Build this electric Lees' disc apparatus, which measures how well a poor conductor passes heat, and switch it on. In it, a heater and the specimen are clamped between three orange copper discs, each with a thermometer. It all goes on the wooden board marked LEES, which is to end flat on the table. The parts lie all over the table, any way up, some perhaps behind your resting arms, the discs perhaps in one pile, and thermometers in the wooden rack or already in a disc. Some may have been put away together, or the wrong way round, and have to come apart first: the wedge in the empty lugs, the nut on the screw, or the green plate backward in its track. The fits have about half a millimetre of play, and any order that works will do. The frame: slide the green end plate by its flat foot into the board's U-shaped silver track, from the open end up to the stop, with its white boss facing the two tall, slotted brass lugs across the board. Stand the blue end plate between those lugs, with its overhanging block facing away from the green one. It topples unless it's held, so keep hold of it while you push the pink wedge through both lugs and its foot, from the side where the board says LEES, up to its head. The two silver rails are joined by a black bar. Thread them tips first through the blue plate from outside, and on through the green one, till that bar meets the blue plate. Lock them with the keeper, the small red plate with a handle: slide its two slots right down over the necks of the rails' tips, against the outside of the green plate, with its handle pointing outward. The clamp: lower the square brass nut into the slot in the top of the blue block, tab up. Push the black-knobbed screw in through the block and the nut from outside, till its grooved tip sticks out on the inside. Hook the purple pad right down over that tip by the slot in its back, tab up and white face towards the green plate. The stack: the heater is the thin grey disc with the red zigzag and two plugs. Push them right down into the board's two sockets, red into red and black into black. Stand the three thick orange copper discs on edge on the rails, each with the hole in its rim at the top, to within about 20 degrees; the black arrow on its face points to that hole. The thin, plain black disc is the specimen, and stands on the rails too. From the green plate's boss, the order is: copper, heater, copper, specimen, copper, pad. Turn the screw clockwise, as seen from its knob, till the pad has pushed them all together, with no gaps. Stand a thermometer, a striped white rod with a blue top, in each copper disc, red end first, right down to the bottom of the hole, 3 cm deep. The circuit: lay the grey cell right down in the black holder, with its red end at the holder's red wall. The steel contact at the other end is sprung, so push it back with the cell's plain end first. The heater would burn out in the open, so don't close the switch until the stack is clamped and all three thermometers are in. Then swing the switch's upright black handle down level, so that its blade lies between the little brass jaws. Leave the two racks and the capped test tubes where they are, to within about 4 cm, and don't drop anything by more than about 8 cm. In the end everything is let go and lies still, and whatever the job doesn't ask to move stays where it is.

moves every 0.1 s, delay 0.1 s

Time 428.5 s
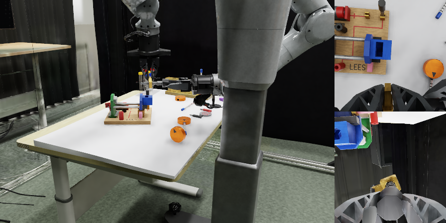C519 R496560494400500495505491401028e619508488 L484559500501598518600497508007e462459421

R505501501
R505501501
R504501500
R504501500
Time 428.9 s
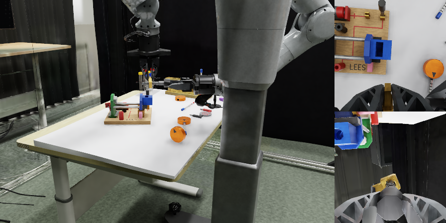C519 R498560494400500495505491401028e620508488 L484559500501598518600497508007e462459421

R505501500
R505501501
R505501501
R504501500
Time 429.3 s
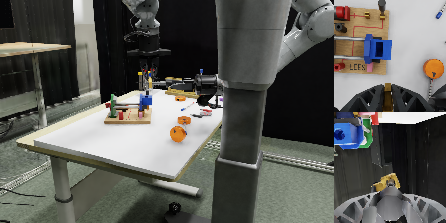C519 R499560494400500495505491401028e620507488 L484559500501598518600497508007e462459421

R504501500
R504501500
R505501501
R505501501
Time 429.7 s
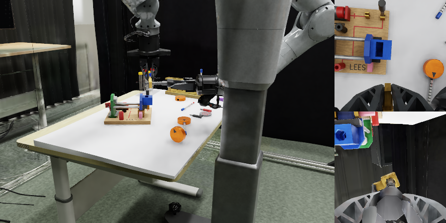C519 R501560494400500495505491401028e621506488 L484559500501598518600497508007e462459421

R504501500
R504501500
R504501500
R505501501e502499494
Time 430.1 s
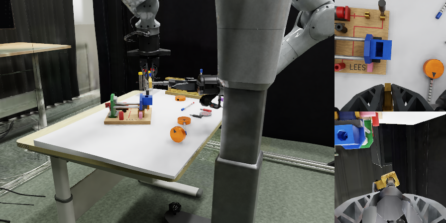C519 R502560494400500495505491401028e622505488 L484559500501598518600497508007e462459421

R505501501e502500494
R505501501
R505501501
R505501500
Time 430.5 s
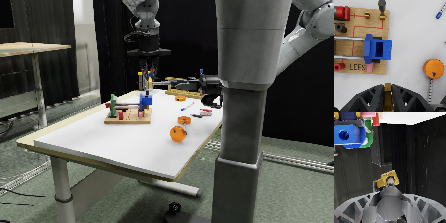C519 R504560494400500495505491401028e622505487 L484559500501598518600497508007e462459421

R503501500
R503501501
R504501501
R504501500
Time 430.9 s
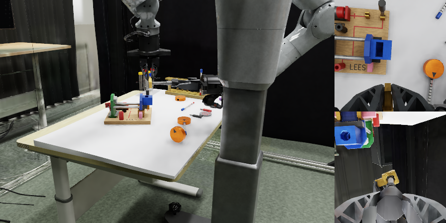C519 R505560494400500495505491401028e623504486 L484559500501598518600497508007e462459421

R504501500e501500493
R505502501e501500492
R504502502
R504502501
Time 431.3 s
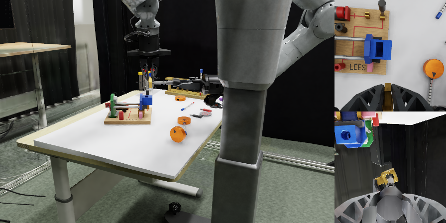C519 R506560494400500494505491401028e624504485 L484559500501598518600497508007e462459421

R505502501
R505502501
R504502501
R504502500
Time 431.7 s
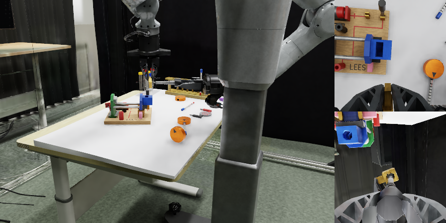C519 R507560494400500495505491401028e624503484 L484559500501598518600497508007e462459421

R505502500e501500493
R505502501e501500492
R505502502
R506503502
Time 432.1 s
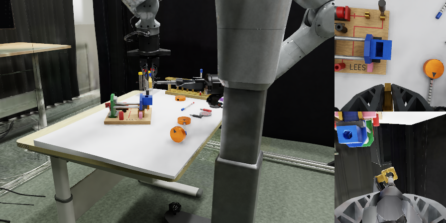C519 R509560494400500495505491401028e625503483 L484559500501598518600497508007e462459421

R504503501
R502503501
R501502500
R501502500
R501502500
R501502500
R501502500
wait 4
R500500500481500499490 L499499503508500501494
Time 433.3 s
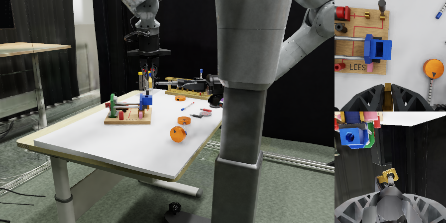C519 R510560495400500495505491401028e625502484 L484559500501598518600497508007e461459419

R500500500461500498490 L499498505516501502494
R500500496455498498490 L501499503518501501494
R499499496455498499490 L503500503518501500494
R499499497455499499490 L501501503518501500494
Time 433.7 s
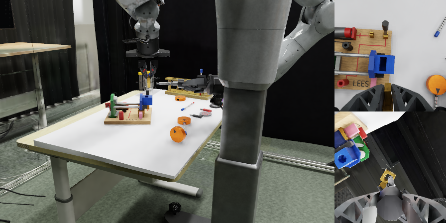C519 R510561495400500495503434425028e625501491 L482558504498590543600499507007e458462411

R499499498455499498490 L501501503518501501494
R499498498455499498490e499495515 L501502504518501501494
R499497498455500498490e499495515 L502503504518501500494
R499498496455499498490 L500504503517501501494
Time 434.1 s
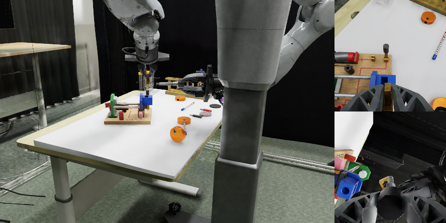C519 R510561495400501496500401483028e624499495 L481557507497574567600499505007e455467402

R499498498454499499490 L500504503517501501494
R500498499454499498490 L501505504518501501494
R500499499455500498490 L500506503518501501494
R499498498455500498490 L498508503517500500494
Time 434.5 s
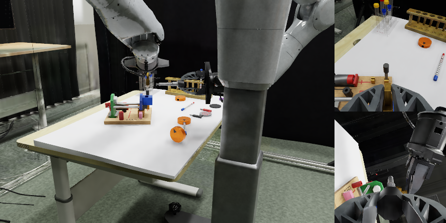C519 R510561495400500495498413549028e624498499 L481557510497553585600501503007e456476397

R499499497455499498490e496496515 L497508503517500500494e507531490
R499502502475499499490 L498508502513500501494e507526492
R499507505494499500490 L498508500508499500494
R500511509 L498503501507500501494
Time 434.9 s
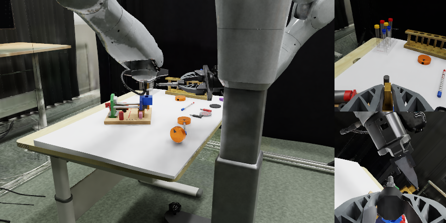C519 R510563497400501495496439579028e622498502 L480559512496534594600501504007e458486394

R500511510 L499503501507500501494
R500510511 L500504502507500500494
R499506507 L501504501504500500494
R499506507 L500504501504501501494
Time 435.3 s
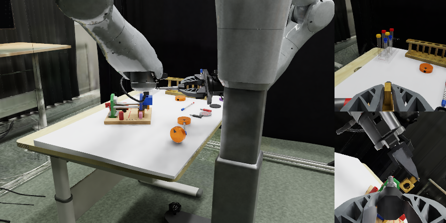C519 R510566500400501495496439579028e621500503 L480560512496527596600501504007e460490394

R499508508 L501503502506501501494
R500510511 L500506501505500500494
R499510511500501500490 L501506501505500500494
R499509510 L501504501505501501494
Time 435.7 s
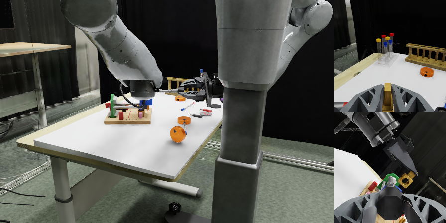C519 R510570504400501495496439579028e619503503 L479561513496518598600502503007e462494395

R499508508 L501504501504501501494
R499505505 L500503501
R499504504e494502507 L501503501
R500504505e494502508 L501503501
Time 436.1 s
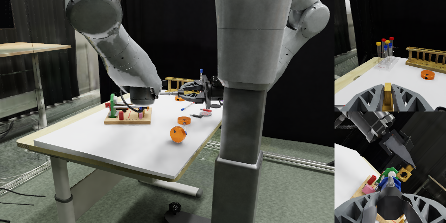C519 R510572506400501496497439579028e617504503 L479563513496516599600503503007e463496395

R500506506 L501503501
R499505505500501500490 L501503501
R499504505 L501503501
R499504504 L502502501
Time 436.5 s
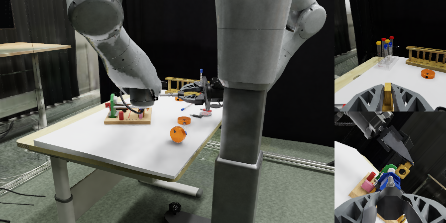C519 R511575508400501496496439579028e615505505 L479564513497515599600503503007e463496396

R499503504e494502508 L501502500
R499503503e494501509 L501502500
R500503503 L501502500
R500502502 L502501501
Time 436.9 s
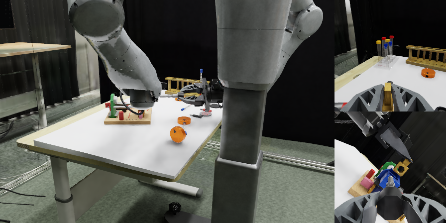C519 R511576509400501497497439579028e614506506 L479565513496516599600503503007e464497396

R499501502
R499502502
R499502503
R500503502e494501506
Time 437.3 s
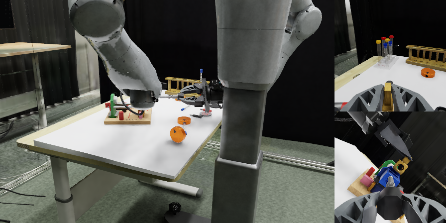C519 R511577511400501497497439579028e613506507 L479565513497515599600503503007e464497396

R500502502e494501507
R499503502
R499502504
R499502503
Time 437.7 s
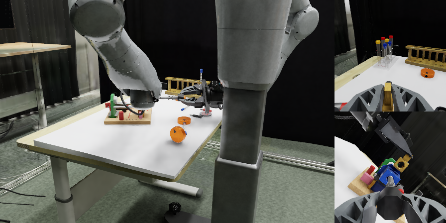C519 R511578512400501496497438579028e612506508 L479565513497515599600503503007e464497396

R499503503
R499502502
Re496500506
Re497499506
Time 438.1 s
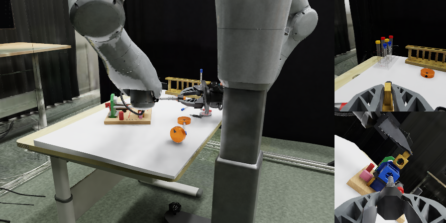C519 R511579512400501497497439579028e611507509 L479565513497515599600503503007e464497396

hold
hold
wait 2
L500502499
L501504499500500499494
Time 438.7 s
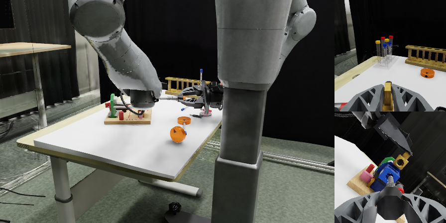C519 R511579512400501497497439579028e610507510 L479565513497515599600502503007e464497396

L501504499
L501503499
L500503500
L500504500
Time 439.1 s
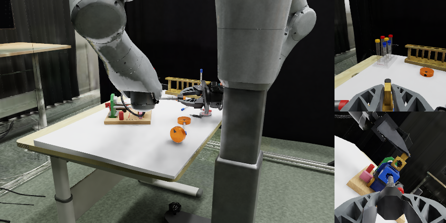C519 R511579512400501497497439579028e610507510 L480566513497515599600502503007e465498396

L500504500
L500504500
L500503500
L500503500
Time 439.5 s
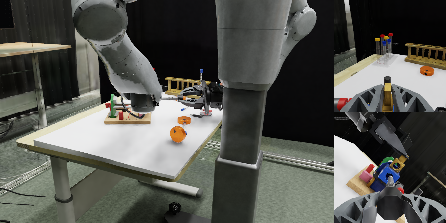C519 R511579512400501497497439579028e610507510 L480568513497515599600502503007e465499397

L500504500
L500505500
L500507500
L500508500
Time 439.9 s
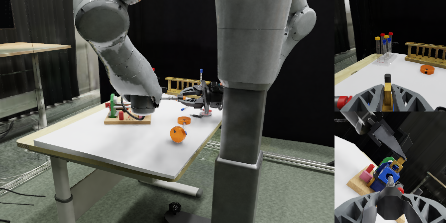C519 R511579512400501497497439579028e610507510 L480569513497515599600502503007e466500397

L500505500e504507496
L500504500e504507496
L500505500
L500505500
